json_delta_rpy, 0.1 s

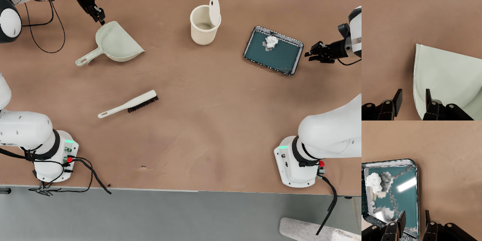R 449 -618 66, 21 52 -83, -31 -77 -56, 34. L 597 381 90, -14 -19 -97, -55 -80 23, 40. Camera -190 -8 1175, 27 -1 -96, 2 -100 1

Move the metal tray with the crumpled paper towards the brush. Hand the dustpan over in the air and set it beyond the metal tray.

{"right": {"grip": 0.39}, "left": {"position": {"x": -0.5, "y": -0.1, "z": -2.4}, "rotation": {"roll": 0.0, "pitch": 0.0, "yaw": -0.1}, "grip": 0.46}}
